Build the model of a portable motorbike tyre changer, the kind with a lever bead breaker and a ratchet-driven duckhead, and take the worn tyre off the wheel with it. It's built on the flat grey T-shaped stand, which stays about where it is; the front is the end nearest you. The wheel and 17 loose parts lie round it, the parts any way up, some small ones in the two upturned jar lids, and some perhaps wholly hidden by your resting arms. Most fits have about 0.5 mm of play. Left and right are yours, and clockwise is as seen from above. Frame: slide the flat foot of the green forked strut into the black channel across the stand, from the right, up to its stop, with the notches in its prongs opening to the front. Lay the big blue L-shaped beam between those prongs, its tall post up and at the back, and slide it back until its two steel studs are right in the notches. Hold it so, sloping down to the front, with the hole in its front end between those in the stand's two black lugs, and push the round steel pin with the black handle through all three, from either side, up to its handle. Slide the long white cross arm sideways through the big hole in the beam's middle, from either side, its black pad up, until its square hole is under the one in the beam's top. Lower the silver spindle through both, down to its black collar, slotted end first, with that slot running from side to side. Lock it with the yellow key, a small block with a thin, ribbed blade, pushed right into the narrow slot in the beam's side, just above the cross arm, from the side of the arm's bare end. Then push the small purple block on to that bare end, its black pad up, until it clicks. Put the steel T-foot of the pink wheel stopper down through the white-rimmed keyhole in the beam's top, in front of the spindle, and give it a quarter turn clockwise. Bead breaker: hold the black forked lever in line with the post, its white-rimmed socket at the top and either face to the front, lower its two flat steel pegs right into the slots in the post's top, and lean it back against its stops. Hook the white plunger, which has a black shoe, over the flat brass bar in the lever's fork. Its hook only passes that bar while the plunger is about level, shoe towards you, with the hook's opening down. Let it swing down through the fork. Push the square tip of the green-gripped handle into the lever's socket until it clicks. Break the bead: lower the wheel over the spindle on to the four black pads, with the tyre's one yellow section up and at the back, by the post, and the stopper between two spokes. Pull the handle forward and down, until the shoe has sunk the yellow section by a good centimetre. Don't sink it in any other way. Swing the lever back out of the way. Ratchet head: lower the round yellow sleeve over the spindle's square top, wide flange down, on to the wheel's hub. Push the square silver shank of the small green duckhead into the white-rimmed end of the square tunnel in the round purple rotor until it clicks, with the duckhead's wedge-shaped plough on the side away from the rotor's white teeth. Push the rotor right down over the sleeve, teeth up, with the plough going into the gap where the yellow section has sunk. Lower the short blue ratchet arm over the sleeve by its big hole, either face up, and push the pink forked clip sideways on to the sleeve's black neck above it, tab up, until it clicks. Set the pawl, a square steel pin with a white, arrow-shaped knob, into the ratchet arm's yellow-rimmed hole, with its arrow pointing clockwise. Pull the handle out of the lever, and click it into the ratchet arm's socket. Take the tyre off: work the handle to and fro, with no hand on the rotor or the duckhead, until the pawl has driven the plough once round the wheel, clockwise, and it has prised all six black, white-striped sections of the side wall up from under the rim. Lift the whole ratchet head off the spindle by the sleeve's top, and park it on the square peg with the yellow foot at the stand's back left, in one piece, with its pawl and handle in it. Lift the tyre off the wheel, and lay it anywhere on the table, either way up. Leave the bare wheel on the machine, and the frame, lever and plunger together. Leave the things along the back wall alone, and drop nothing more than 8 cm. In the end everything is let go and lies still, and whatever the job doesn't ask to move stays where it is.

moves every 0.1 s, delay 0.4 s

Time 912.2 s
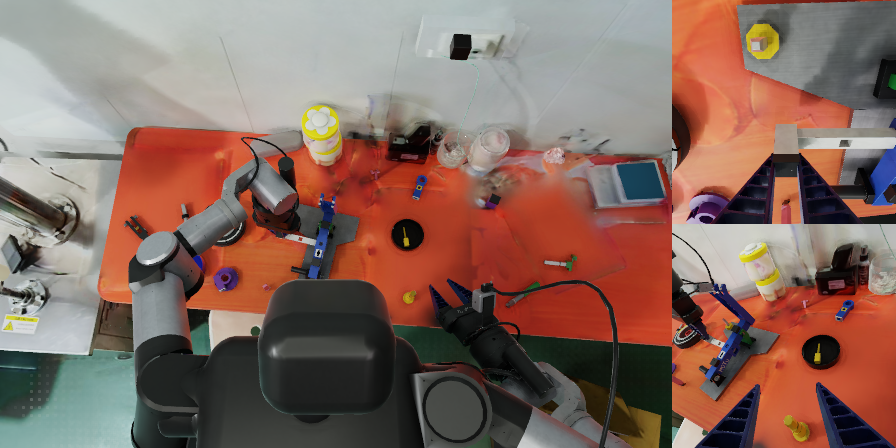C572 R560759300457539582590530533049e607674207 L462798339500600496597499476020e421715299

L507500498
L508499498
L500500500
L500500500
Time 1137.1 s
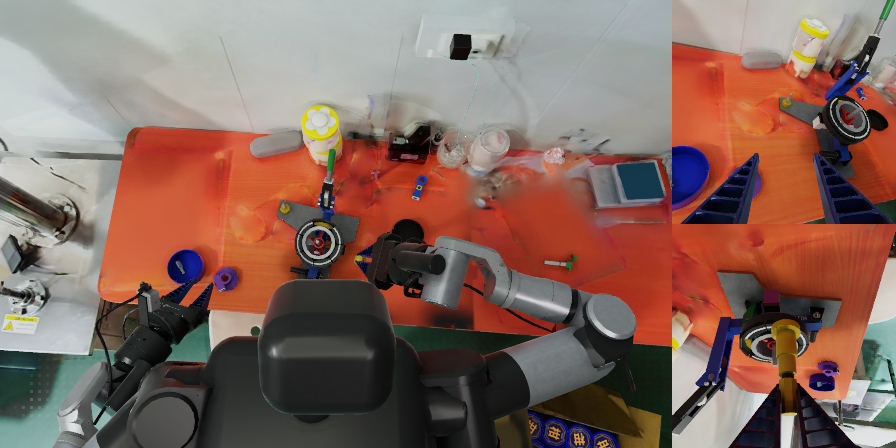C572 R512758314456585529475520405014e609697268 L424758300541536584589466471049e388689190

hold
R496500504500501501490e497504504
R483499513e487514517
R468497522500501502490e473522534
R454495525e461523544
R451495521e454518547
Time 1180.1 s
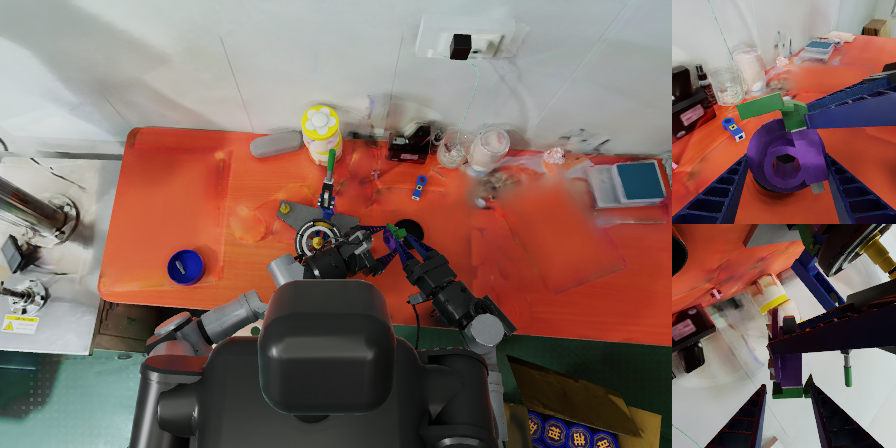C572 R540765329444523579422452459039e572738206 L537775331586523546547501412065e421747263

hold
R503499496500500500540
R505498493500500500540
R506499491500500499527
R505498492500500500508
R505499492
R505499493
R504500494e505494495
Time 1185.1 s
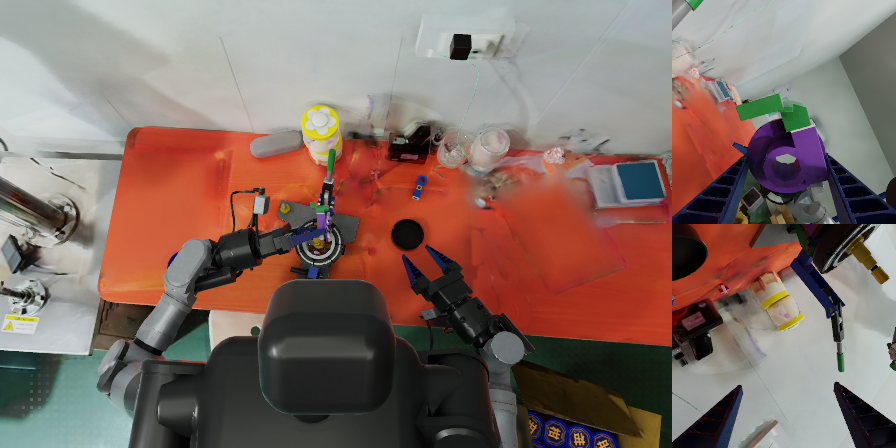C572 R547762319444523580422452459080e572732199 L496735325595479525491410458065e400741251

L497503497495505492490
L497503497495506491490
L497503496496506491490
L498503499497503495490
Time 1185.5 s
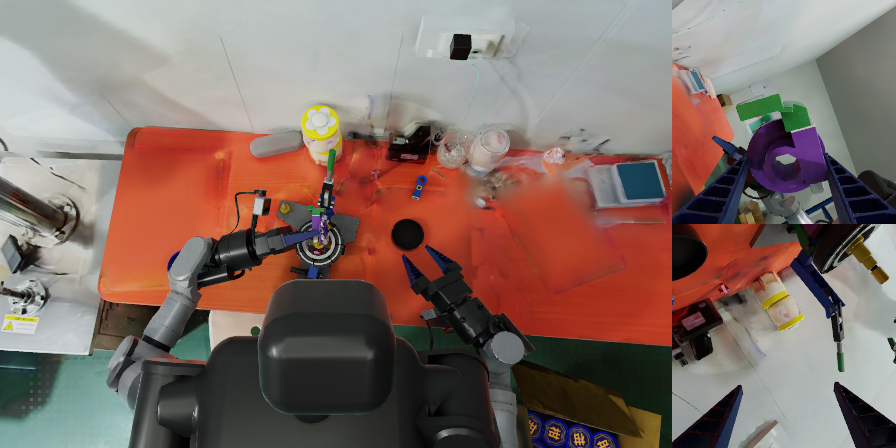C572 R547762319444523580422452459080e572732199 L494736323593469519477409466065e404743253

L499502500
L499500500
hold
hold
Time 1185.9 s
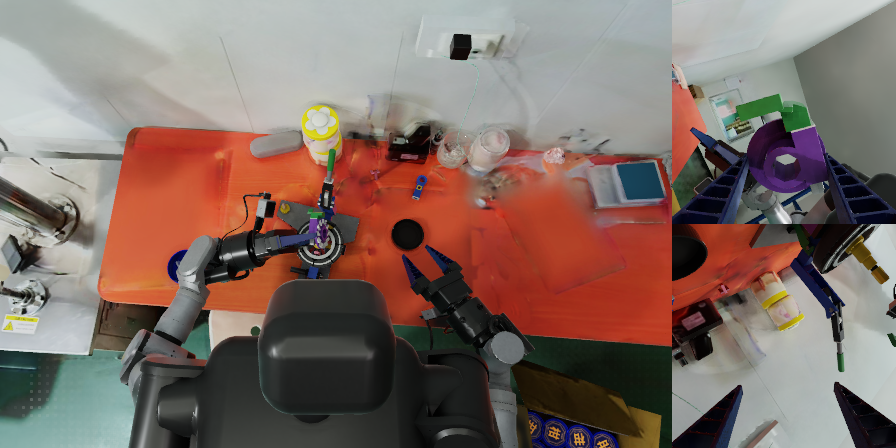C572 R547762319444523580422452459080e572732199 L493737322590459514464411473065e409745256

R494500501501498501500e501503504
R478500505504492503500e500512515
R457496510510484507500e499523531
R441488511515478511500e497530545
R433479509520475514500e494530555
R433469505523475515500e492527560
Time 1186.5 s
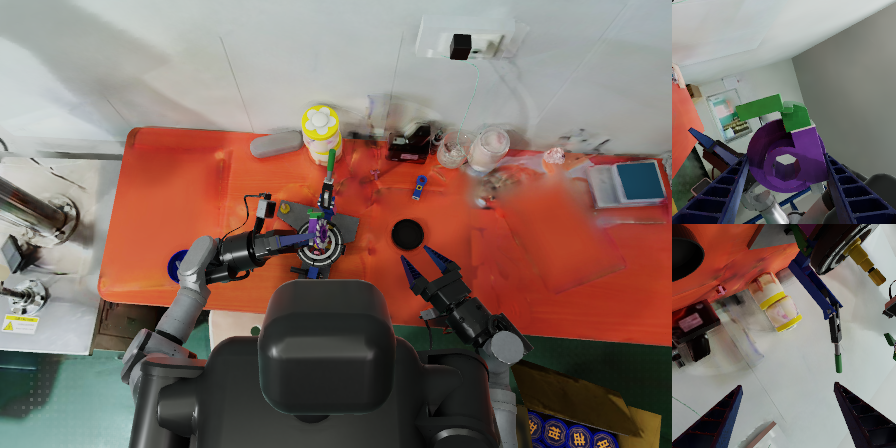C572 R545762319441521578424452456080e572734201 L493737322590458514463411474065e409745256

R440464500524477515500e490521560
R452464495523480514500e489514555
R466470494519485512500e490508545
R481481497511492508500e494504528
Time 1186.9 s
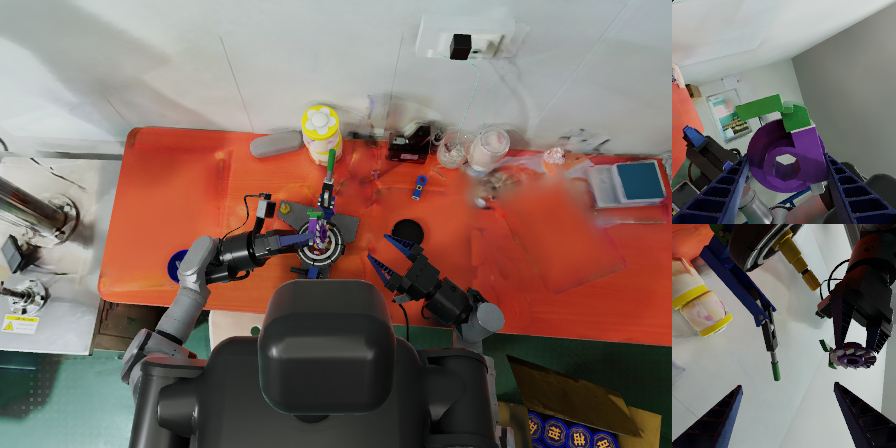C572 R520756322418493557451458424080e570744218 L493737322590458514463411474065e409745256

R493493500504497503500e497501512
hold
hold
R501499502
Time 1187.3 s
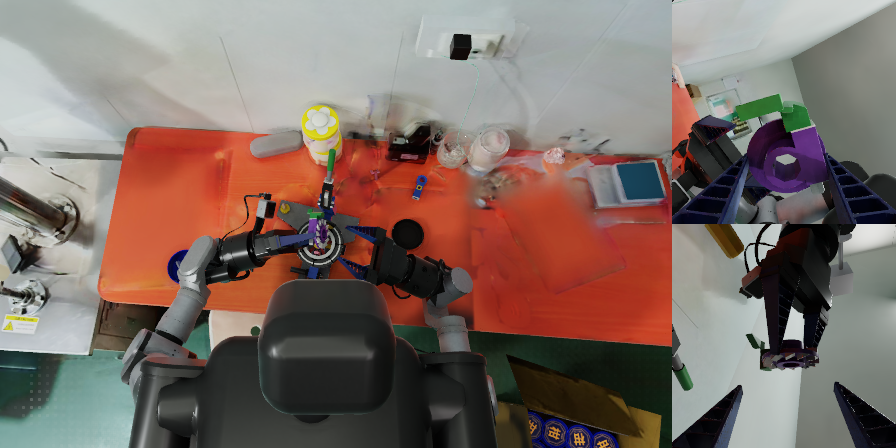C572 R503742319411464529479477405080e566749238 L493737322590458514463411474065e409745256

R501499502
hold
hold
hold
hold
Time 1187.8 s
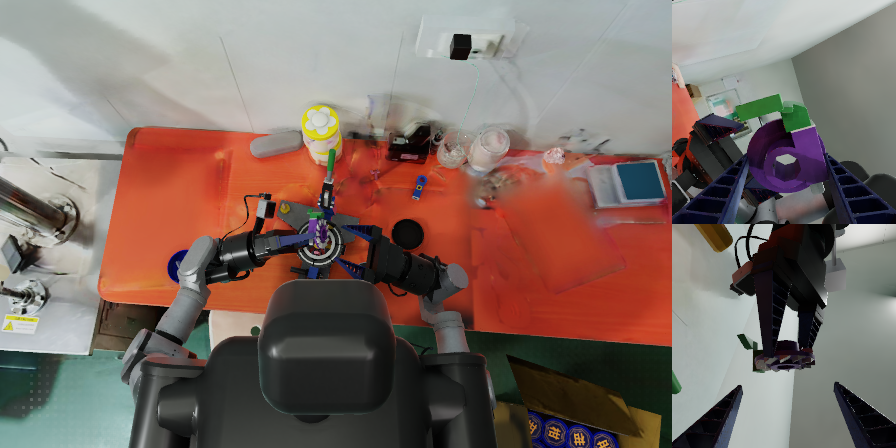C572 R501741319411462526481479404080e565750240 L493737322590458514463411474065e409745256

R496498502
R493496503
R491495503
R491495502499500500500
R492496502e508498499
R493497501e510497500
R493499500
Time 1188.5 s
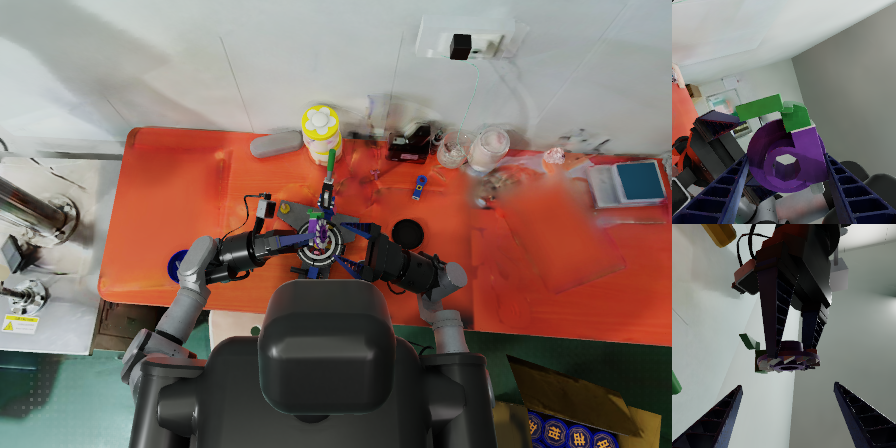C572 R500740320412462527480479404080e565750241 L493737322590458514463411474065e409745256

R494497500
R495498500
R494498500
R494497501e506498502
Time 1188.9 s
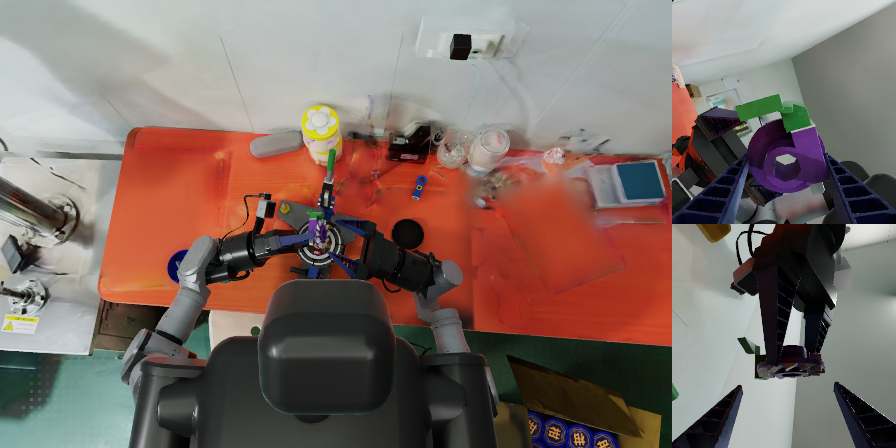C572 R497739321412462527480478405080e566749241 L493737322590458514463411474065e409745256

R494498501e507498502
R494499500
R495498500
R495498500
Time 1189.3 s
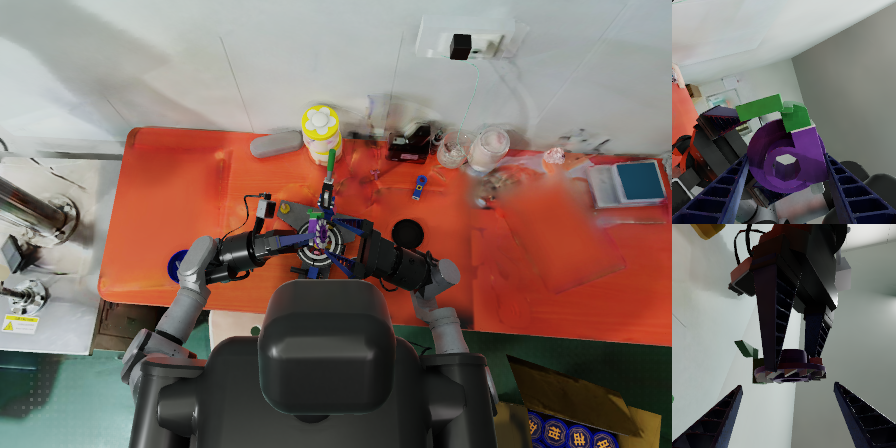C572 R496738322412462528480478405080e566749241 L493737322590458514463411474065e409745256

R494498500
R494498501
R494498501e505498502
R496499500e507498502
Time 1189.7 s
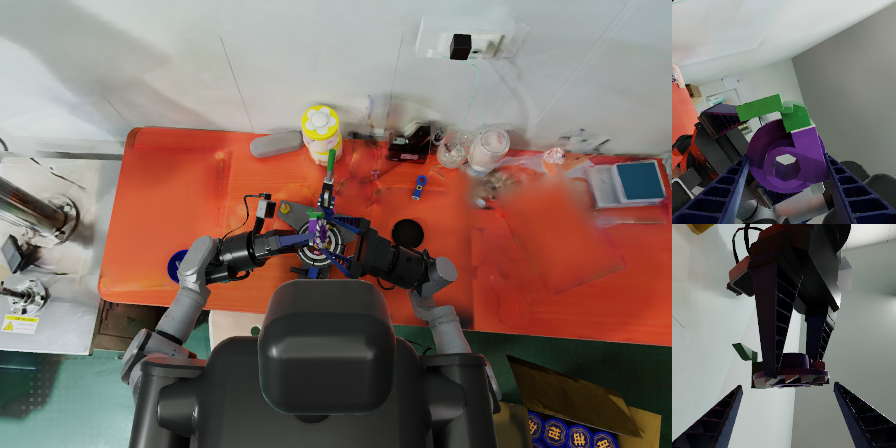C572 R494737322412462527480478405080e568749242 L493737322590458514463411474065e409745256

R498500498
hold
hold
hold
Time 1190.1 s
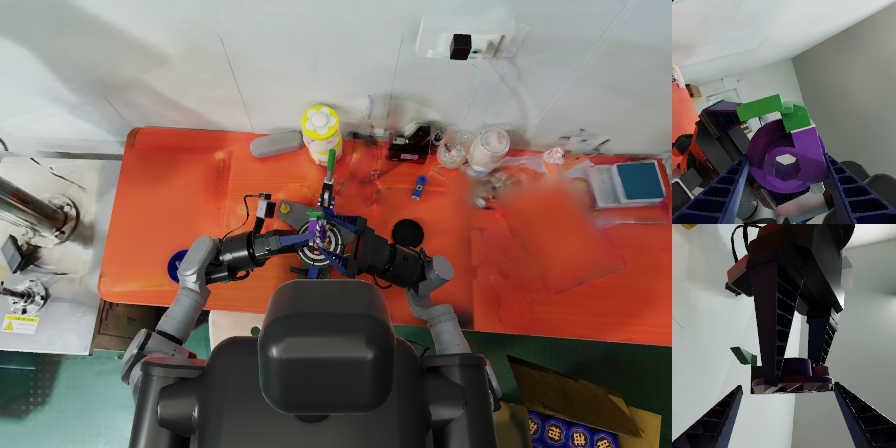C572 R492736323412462527480478405080e568749243 L493737322590458514463411474065e409745256

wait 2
R500501500500501500460
R500500500500501500460
R500501500500501500460
R500501501500500500460
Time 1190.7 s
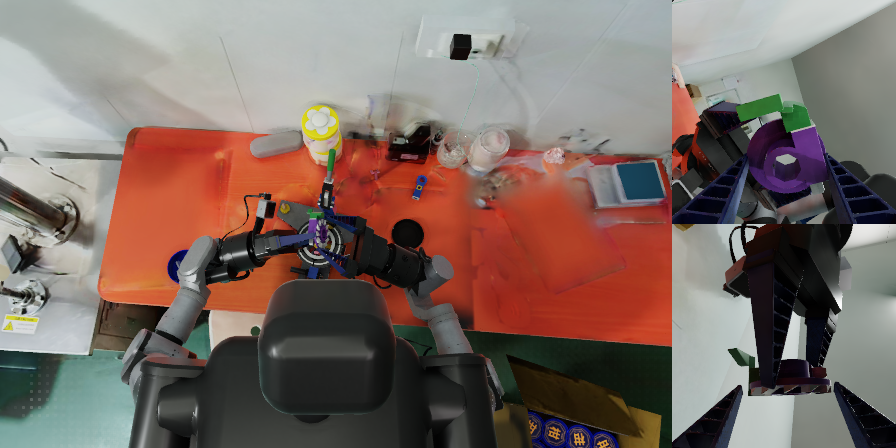C572 R492736323412462527480478404080e569749243 L493737322590458514463411474065e409745256

R500501501500500500460
R500500501500500500460
hold
hold
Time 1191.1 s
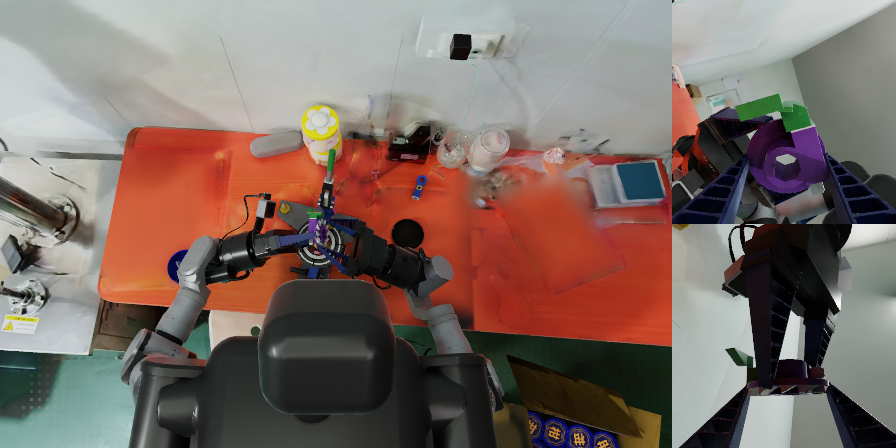C572 R492736322412462527480478404066e569749243 L493737322590459514463411474065e409745256

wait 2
L500499500500501499515
L500500500500501499515
L501500500500500500513
R500499499 L501501501
R500499499
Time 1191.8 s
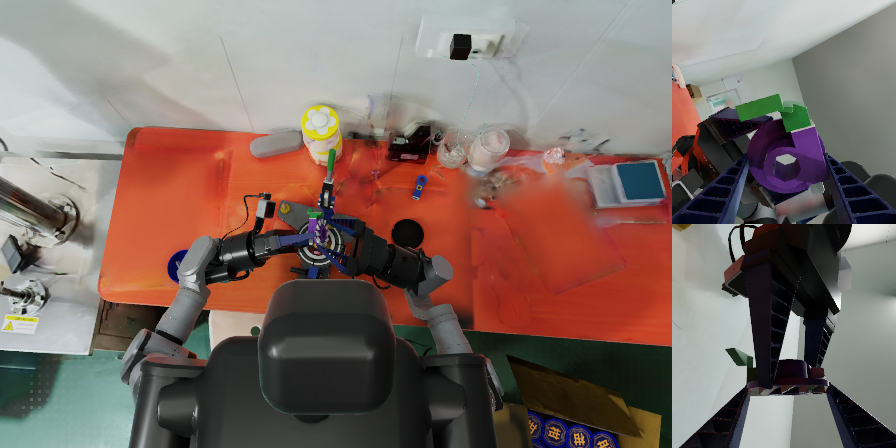C572 R492736322412462527480478404066e569749243 L493737322590458514463411474066e409745256

hold
hold
hold
hold
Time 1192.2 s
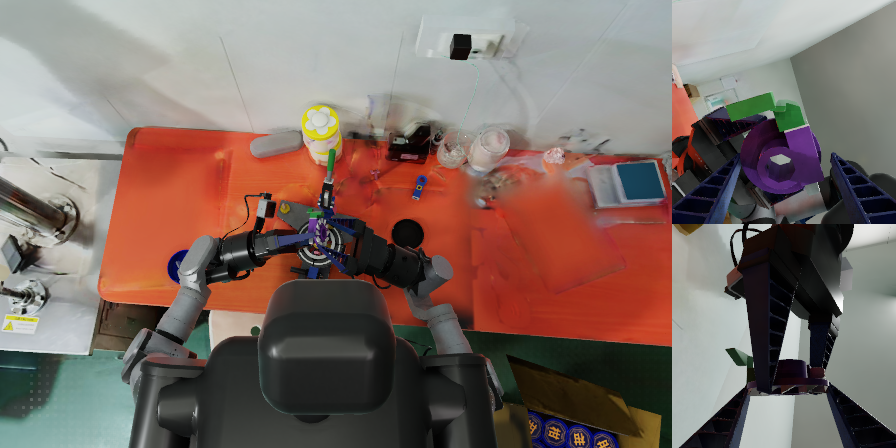C572 R492737323412462527480478405066e569749243 L493736322590458514462411474078e409745256

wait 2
L490505499
L480510498
L474512498
L474511498500499501500
L473511498503495507500e475488492
L471511498505492512500e466483485
L473509495506493514500
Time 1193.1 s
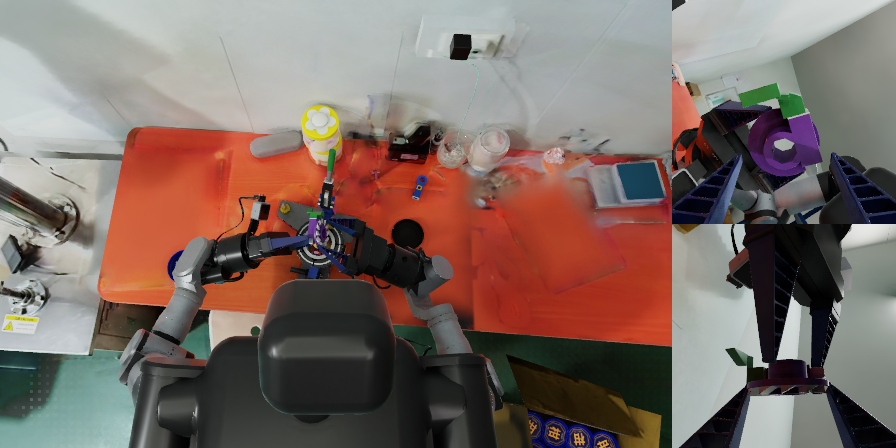C572 R492737323412462527480478404066e569749243 L488739321590458513462411474078e407744256

L476506496507492514500
L476505497507491514500
L476506496506492514500
L476506496506492515500
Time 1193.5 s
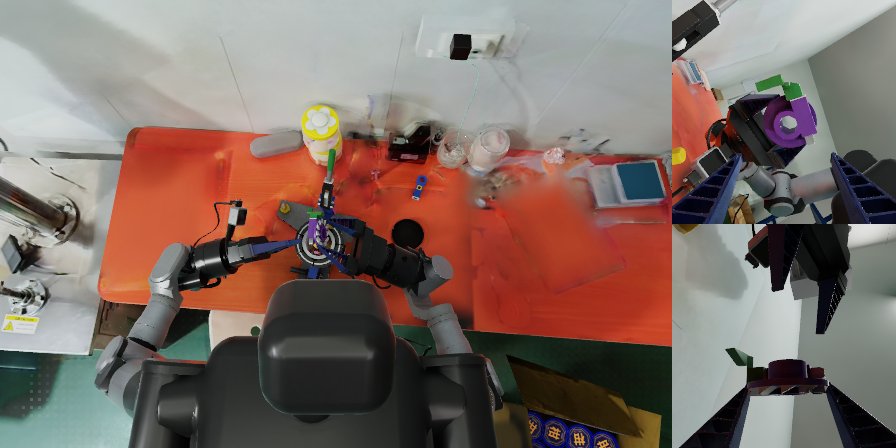C572 R492737323412462527480478404066e569749243 L477744320593469519476408468078e397739251

L476505496507492515500
L476505496507492515500
L476506497507491515500e482473477
L476506497507491515500e484472477
